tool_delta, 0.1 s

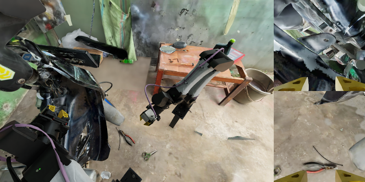R 39 710 292, -68 62 -39, -65 -27 71, 26. L -291 422 212, -27 38 89, -64 -76 13, 24. Camera 1151, 0 81 58, 100 0 0

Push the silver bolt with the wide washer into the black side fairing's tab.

R487491504504501503501 L502496499502499501499
